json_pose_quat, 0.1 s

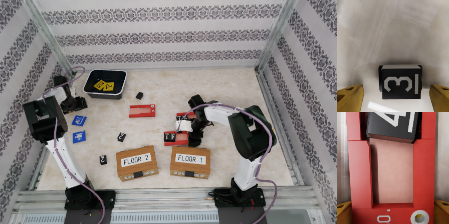R 279 -119 16, -2 34 -94, 100 6 0, 70. L 459 468 17, 31 12 -94, 35 -94 -1, 63. Camera -167 -41 893, 56 2 -83, -1 -100 -3
{"right": {"position": [0.279, -0.119, 0.016], "rotation": [0.128, -0.676, -0.716, -0.118], "gripper": 0.070}, "left": {"position": [0.459, 0.468, 0.017], "rotation": [0.033, -0.970, -0.174, -0.165], "gripper": 0.063}}

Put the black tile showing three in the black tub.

{"right": {"rotation": [0.128, -0.676, -0.716, -0.119], "gripper": 0.061}, "left": {"position": [0.468, 0.468, 0.022], "rotation": [0.034, -0.966, -0.178, -0.186], "gripper": 0.062}}
